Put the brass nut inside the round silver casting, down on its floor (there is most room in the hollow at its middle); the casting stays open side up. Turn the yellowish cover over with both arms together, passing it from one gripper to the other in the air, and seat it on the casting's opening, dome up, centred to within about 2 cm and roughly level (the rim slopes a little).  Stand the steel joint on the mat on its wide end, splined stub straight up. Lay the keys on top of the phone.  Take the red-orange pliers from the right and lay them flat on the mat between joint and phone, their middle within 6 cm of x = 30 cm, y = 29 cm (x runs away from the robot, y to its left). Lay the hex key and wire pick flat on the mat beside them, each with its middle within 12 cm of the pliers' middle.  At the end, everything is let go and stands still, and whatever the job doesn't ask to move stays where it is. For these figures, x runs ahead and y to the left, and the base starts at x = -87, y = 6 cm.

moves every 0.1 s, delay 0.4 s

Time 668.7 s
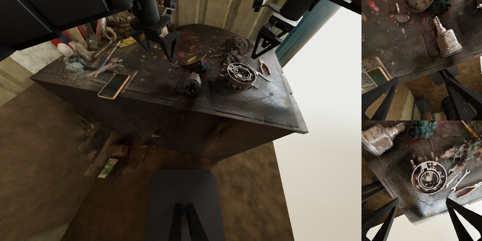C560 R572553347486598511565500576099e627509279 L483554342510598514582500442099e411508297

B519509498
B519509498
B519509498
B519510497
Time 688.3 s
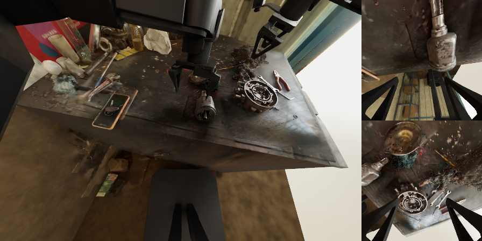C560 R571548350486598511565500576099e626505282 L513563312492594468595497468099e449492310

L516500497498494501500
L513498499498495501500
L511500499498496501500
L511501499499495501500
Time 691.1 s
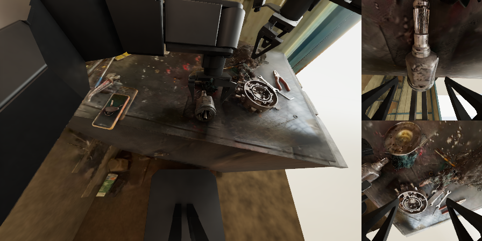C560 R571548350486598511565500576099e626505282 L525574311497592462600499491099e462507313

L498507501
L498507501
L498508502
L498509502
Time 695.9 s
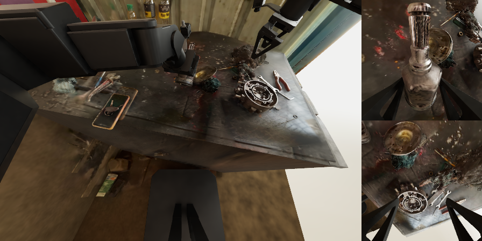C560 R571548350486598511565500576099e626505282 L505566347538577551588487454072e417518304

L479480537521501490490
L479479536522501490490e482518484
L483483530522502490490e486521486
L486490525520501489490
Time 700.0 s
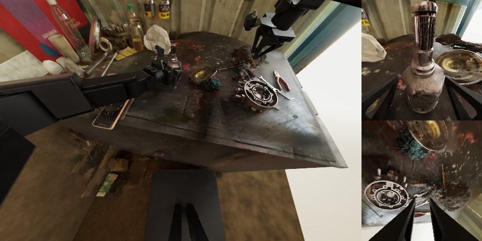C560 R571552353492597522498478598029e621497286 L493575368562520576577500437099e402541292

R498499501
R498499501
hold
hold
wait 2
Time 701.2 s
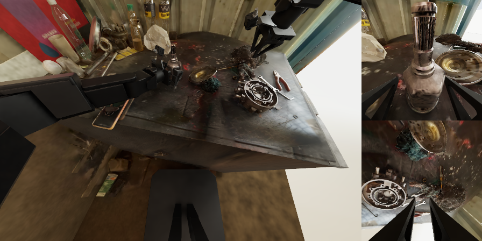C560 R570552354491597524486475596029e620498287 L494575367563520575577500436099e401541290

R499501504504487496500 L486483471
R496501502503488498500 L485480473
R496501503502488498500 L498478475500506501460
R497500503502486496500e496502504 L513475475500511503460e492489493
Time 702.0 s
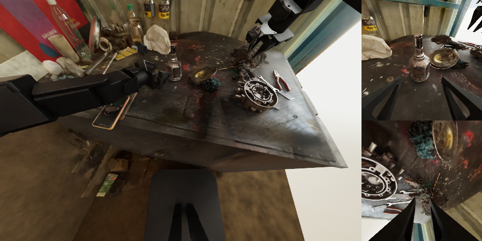C560 R569555357489596527451471582029e618506290 L485564349567525570572501430065e388534279

R493500497501485492500e490466500 L527474483500513503500
R494498498501485491500e487458498 L531473482500514503500
R501496498501486489500 L532474481500514503500
R500500499501486491500 L531473483501514503500
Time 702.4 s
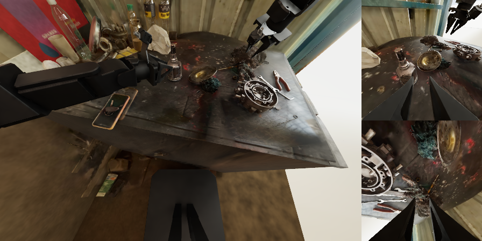C560 R569555358491596527438474574029e616501291 L491556343575528559561504421033e388529281

R500503497500486491500 L530474482500514503500
R499502497500487491500 L529474484500513503500e515492516
R499498499501486492500e487476498 L528474485500513503500e517492516
R498500498501486492500e488479498 L528475487499512502500
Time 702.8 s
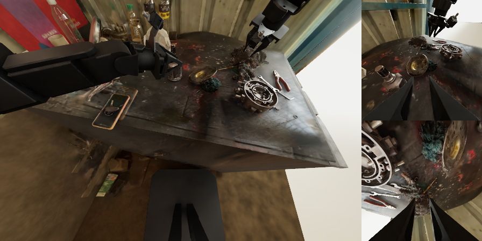C560 R567554359494596527423479560029e612490291 L503548336584534543544506410033e391524285

R502499498501487490500 L526475489500511503500
R499501498500484491500 L522478492501510503500
R499502499500482489500 L519483494501508502500
R499501498500482489500 L511489499500504501500
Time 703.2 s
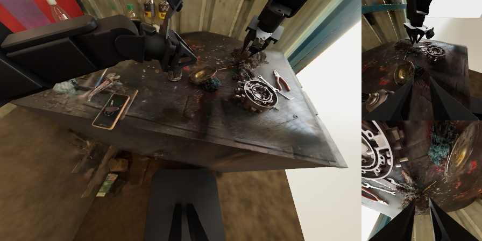C560 R567555360499596528412486545029e607484291 L513540328588539526526506404033e397520291

R499501498500481489500e498498501 L506493501
R500501498500481489500e502503500 L502496502
R497505497499482492500 L502497502
R497508496498481491500 L502496501
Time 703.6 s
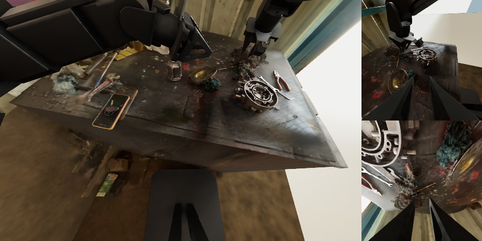C560 R566556361503596529403496524029e604479292 L520534324589542516514508401033e402516295

R502506497498482490500 L502497501
R500505497497483489500e502506502 L502496501
R499501498496483489500e503508503 L502497502
R494507497493483493500 L501498501
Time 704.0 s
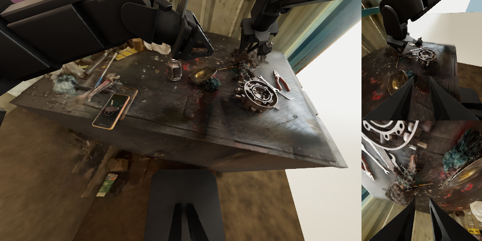C560 R565556362508595531400509497029e602479292 L520534324589542516514508401033e403516296

R500510498493485491500
R504506502494486489500e497508506
R503505503493485489500e499511507
R500509502492486492500
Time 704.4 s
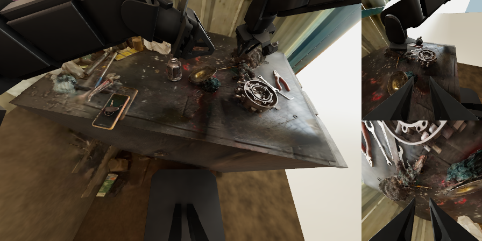C560 R563558361513595528407522470029e601480294 L521533324589542516514508401033e403515296

R502506503494486490500
R501503504494485490500e493506507
R503505502493485489500e495509507
R502508503493487491500
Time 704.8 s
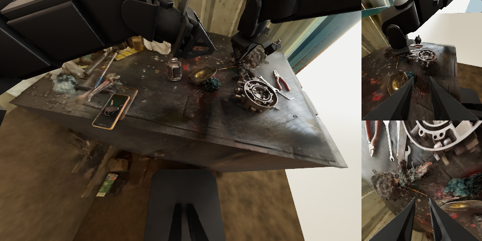C560 R564562361521595521420529447029e599483296 L521533324590542516514508401033e403515296

R501506503494486490500
R499504504494485490500
R503506503493485489500e490506507
R505508504492487489500e489510509
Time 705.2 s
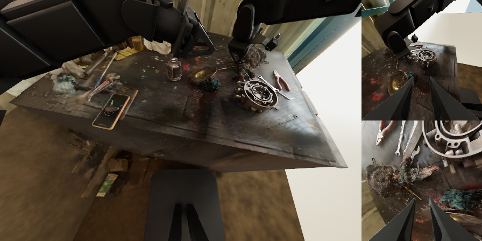C560 R563564361530594517439532428029e596485299 L521533324590542516514508401033e403515296

R501512503490488492500
R498510505489488492500
R500509507488490491500
R503511507488492492500
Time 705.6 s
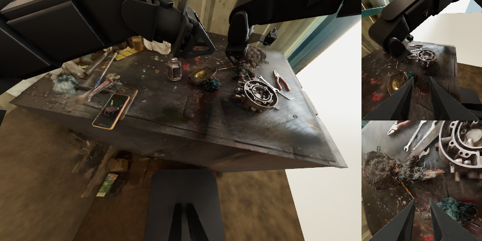C560 R563566362540591514462530412029e590487302 L521533324590542516514508401033e403515296

R505512506490494493500
R505509506492496494500
R505504504496498495500
R504504504496498496500
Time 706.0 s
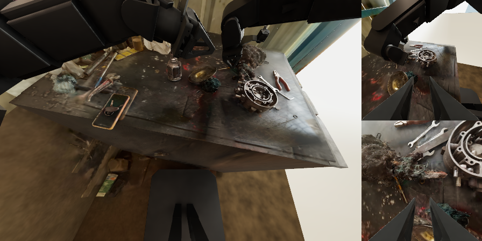C560 R560570363546589507482516403029e582491307 L521533324590542516514508401033e403515296

R504505502494496495500
R503508504494496495500
R502507502495496496500
R504504502497498496500
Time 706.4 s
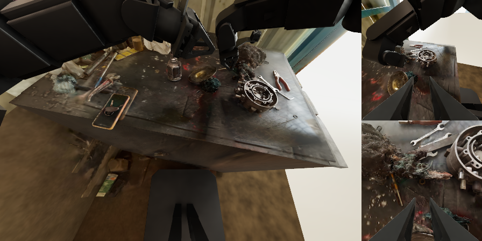C560 R560572364550586502490508401029e575495310 L521533324590542516514508401033e403515296

R506500502499500497500
R504500501
R504500500
R504501500
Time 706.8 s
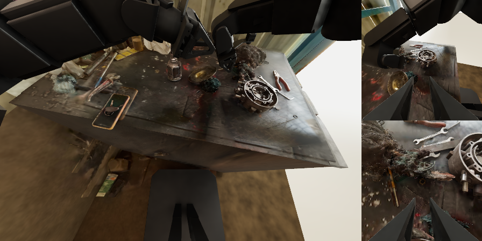C560 R560575365554584498496501400029e571498311 L521533324590542516514508401033e403515296

R504500500
R502500500
hold
hold
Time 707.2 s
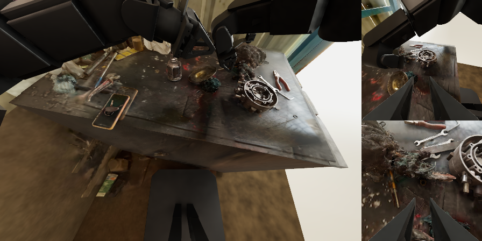C560 R561575365555583498495501400029e570499311 L521533324590542516514508401033e403515296

hold
R503503499
R506506499
R512513497
R515517496
R516515496
R515512496
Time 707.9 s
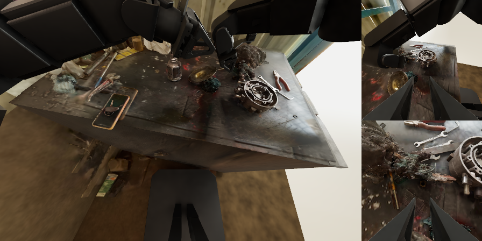C560 R561576365555583498495501400029e570499312 L521533324590542516514508401033e403515296

R512510497
R511509497
R511509496
R510508497
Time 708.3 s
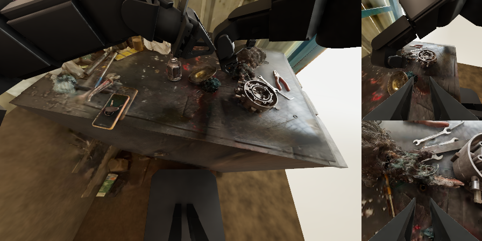C560 R565581365556583498495501400029e572502312 L521533324590542516514508401033e403515296

R509507497
R509506497e511508499
R509505497e511507499
R506506497
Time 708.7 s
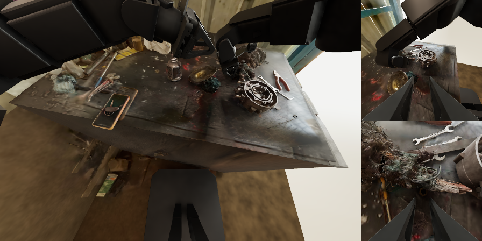C560 R567584365556583498496501400029e573504312 L521533324590542516514508401033e403515296

R503501499
hold
hold
hold
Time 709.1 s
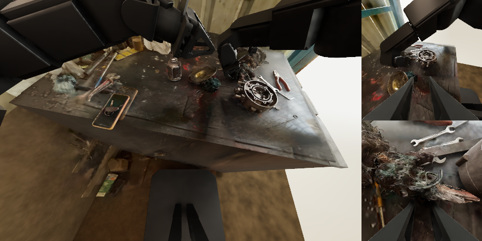C560 R570586364557582497495500400029e575505312 L521533324590542516514508401033e403515296

hold
hold
hold
hold
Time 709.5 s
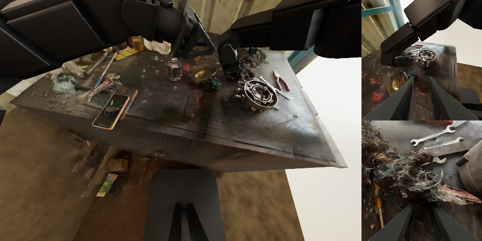C560 R570586364557582498495501400029e576506312 L521533324590542516514508401033e403515296

hold
hold
hold
R500499500500500500471
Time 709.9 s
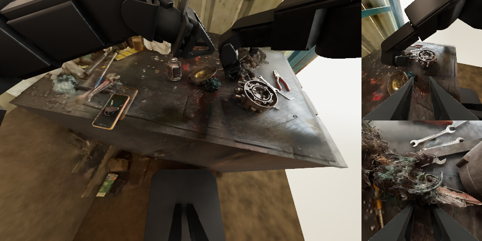C560 R570586364556583498495501400029e576506312 L521533324590542516514508401033e403515296

R500499500500500500471
R500499500500500500481
R500499500500500500482
R500500500500500500482
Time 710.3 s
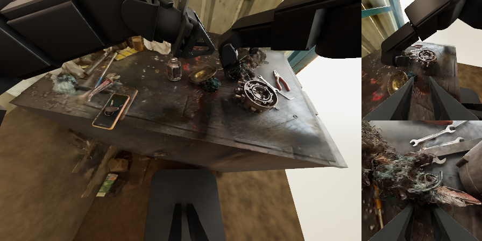C560 R570586364556583498495501400019e576506312 L521533324590542516514508401033e403515296

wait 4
R497496500
R494493501
R486481501505503503490
R479469502511506506490
R481462502514506508490
R489467500515507509490
R495480494513509509490
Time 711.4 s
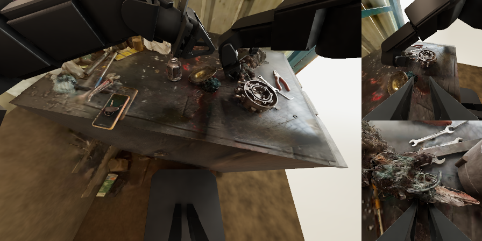C560 R569585363556583498492502400019e578503311 L521533324590542516514508401033e403515296

R497485490511509509490
R498488489510510509490
R501489489510512509490
R503492487509513510490
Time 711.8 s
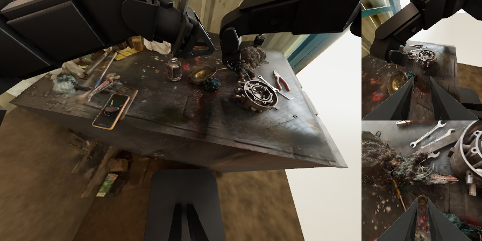C560 R564573364546588509477522405019e585495307 L521533324590542516514508401033e403515296

R503493486508513510490
R502492487509512510490e522491485
R500491487509512511490e520491485
R503490486509512509490
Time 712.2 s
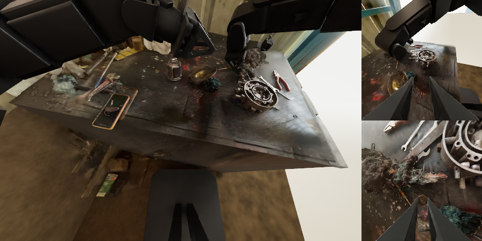C560 R565570361537592515456531416019e596492302 L521533324590542516514508401033e403515296

R505494485508513509490
R504497484506514510490
R501495485506514511490
R503497485504514510490
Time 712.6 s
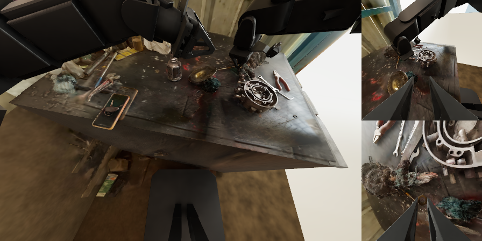C560 R566566358527594523436535432019e605491296 L521533324590542516514508401033e403515296

R504499484502515510490
R505501486501516509490
R505503485499516509490e510502492
R506503485499516510490e510501491
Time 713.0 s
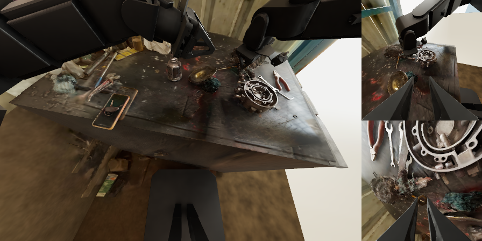C560 R569564353520594527418531452019e613492291 L521533324590542516514508401033e403515296

R508501486500516509490
R508500486500517509490
R506499487501517510490
R505503486500517510490
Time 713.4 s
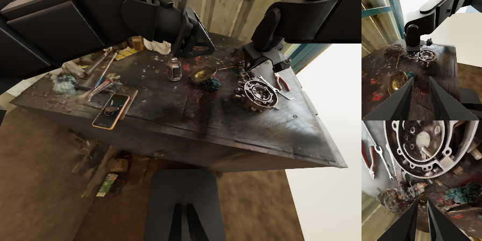C560 R571565348513596524405519474019e618493287 L521533324590542516514508401033e403515296

R507504485499517510490
R506502486499516510490
R506501486500516510490
R506502486498516509490
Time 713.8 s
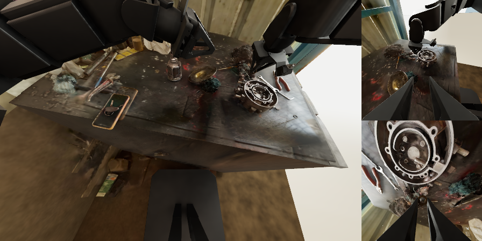C560 R575564343506597523400506501019e623496282 L521533324590542516514508401033e403515296

R505503486496516508490
R504503487493515507490
R504504486489513507490
R505504486486513506490
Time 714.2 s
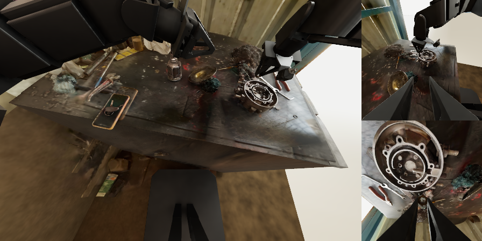C560 R578564338498598522404493525019e628501278 L521533324590542516514508401033e403515296

R508505488485514505490
R508505490485515505490
R507505490485515505490
R506510493485514504490e496497505
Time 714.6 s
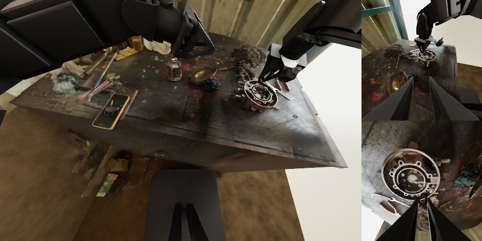C560 R579565331493599509411490544019e630505277 L521533324590542516514508401033e403515296

R505515494485513504490e495499506
R507517500490511502490
R502516503494507501490
R499517500494504501490
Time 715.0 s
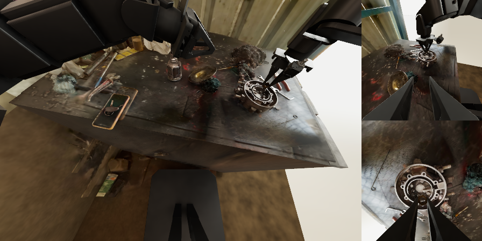C560 R581566325484598490421493561019e630505277 L521533324590542516514508401033e403515296

R497510501496503501490
R498507503498502501490
R498508503e496497504
R498510502e496496505
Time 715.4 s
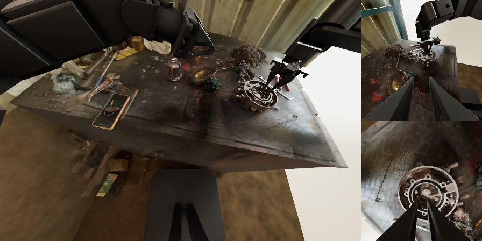C560 R583573324482597481428500569019e630507278 L521533324590542516514508401033e403515296

R502506503
R501503505
R499504504
R499505503
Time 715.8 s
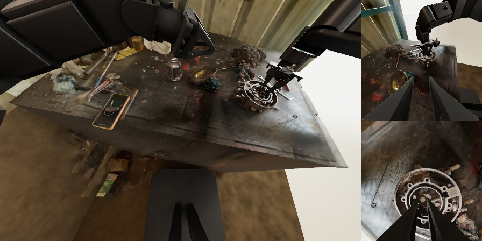C560 R582576324480596480428499570019e629508279 L521533324590542516514508401033e403515296

R499503502
R498503502e496493504
R498503502e496493504
R502501503
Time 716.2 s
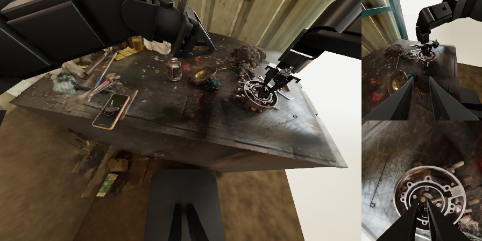C560 R583576325481596482429499570019e629507279 L521533324590542516514508401033e403515296

R501501504
hold
hold
hold
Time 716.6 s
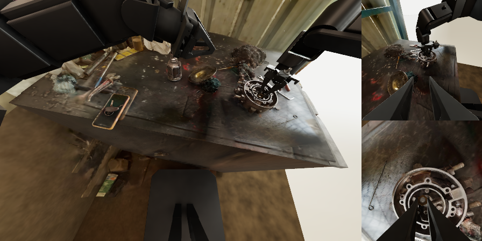C560 R583577325480596481429499570019e629506279 L521533324590542516514508401033e403515296

hold
hold
hold
R500500500500500500514
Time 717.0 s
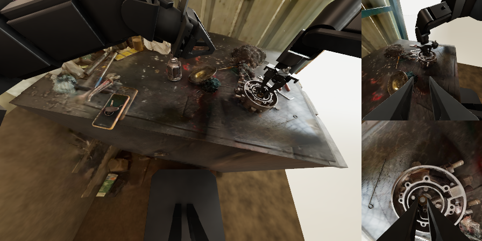C560 R583577325480596481429500571019e628506280 L521533324590542516514508401033e403515296

R500500500500500500509
R500500500500500500508
hold
hold
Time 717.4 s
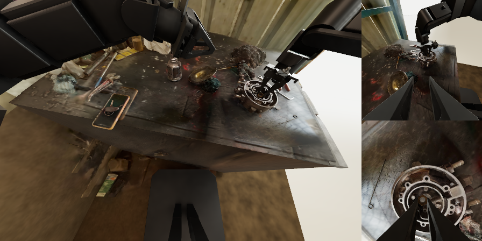C560 R583577325480596481429500570019e628506280 L521533324590542516514508401033e403515296

hold
R500494501
R501490501
R503474503500507500500
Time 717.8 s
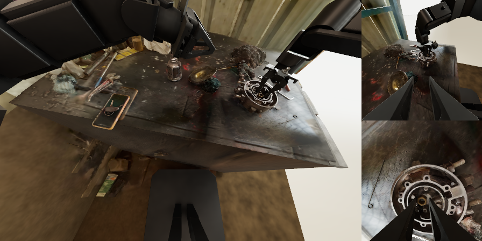C560 R583577325481596481429500570027e628506280 L521533324590542516514508401033e403515296

R502460503500513500500
R497461507502517502500e496461492
R502464512503520500500
R504483512499522500500
R500495512498522502500
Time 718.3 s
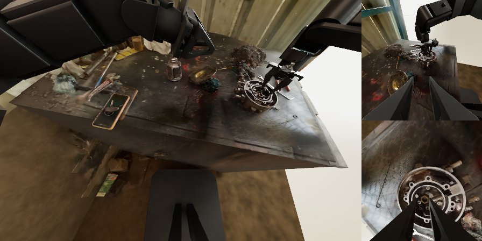C560 R581571323477595478435502576027e628501279 L521533324590542516514508401033e403515296

R501500512497521500500
R498497512498519501500
R496501510497519501500
R495502508496519502500
